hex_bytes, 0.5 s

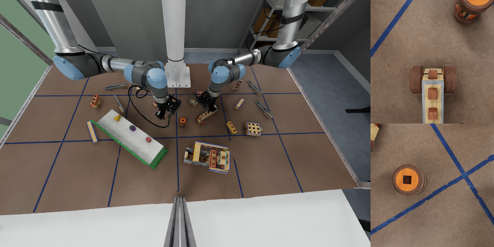R -97 647 360, 0 100 0, -46 0 -89, 62. L 187 689 433, 0 100 -3, -64 2 77, 43. Camera 809, 4 91 42, 100 -5 0

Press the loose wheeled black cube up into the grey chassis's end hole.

80580080080080080049D8107D48347F37DB7FC80D
